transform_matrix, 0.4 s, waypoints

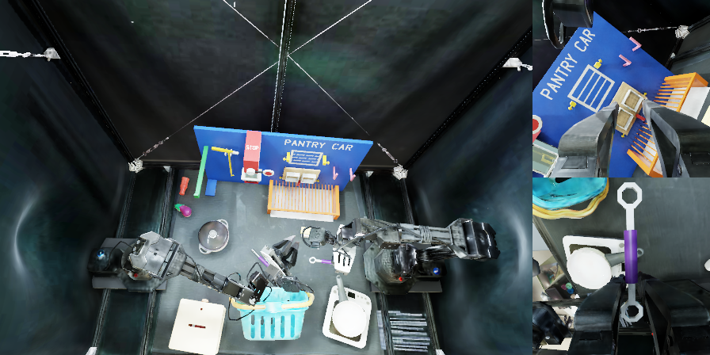R -28 -205 237, -21 8 -97, 94 -27 -22, 11. L 36 -70 255, 75 -66 2, -40 -49 -77, 23. Camera -231 66 1244, 45 -4 -89, 1 -100 5
right matrix: 0.280 0.937 -0.208 -0.028 0.960 -0.269 0.080 -0.205 0.019 -0.222 -0.975 0.237; gripper: 0.011
left matrix: -0.524 -0.405 0.750 0.036 -0.570 -0.487 -0.661 -0.070 0.633 -0.774 0.024 0.255; gripper: 0.023

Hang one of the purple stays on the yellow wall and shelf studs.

right matrix: 0.320 0.910 -0.263 -0.003 0.946 -0.319 0.048 -0.183 -0.040 -0.264 -0.964 0.263; gripper: 0.000
left matrix: -0.575 -0.412 0.707 0.004 -0.572 -0.415 -0.707 -0.099 0.584 -0.812 0.003 0.259; gripper: 0.024
